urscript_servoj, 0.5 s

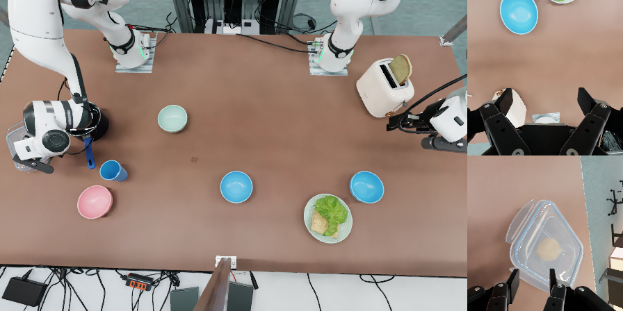R joints 27 31 -38 -115 -37 129 37, 551 -764 131, -16 -72 -68, -22 -64 73, 41. L joints 6 9 -4 -88 -3 88 5, 565 525 399, -17 -6 -98, -5 -100 7, 89. Camera 868 35 1036, -32 -1 -95, -2 100 0
servoj([0.4655, 0.5454, -0.6603, -1.9989, -0.6492, 2.2501, 0.6494]) # right
rq_move(138) # right
servoj([0.0982, 0.1640, -0.0614, -1.5445, -0.0561, 1.5363, 0.0899]) # left
rq_move(0) # left

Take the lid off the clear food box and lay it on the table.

servoj([0.5379, 0.8315, -0.6816, -1.8401, -0.7476, 2.1473, 0.7314]) # right
rq_move(140) # right
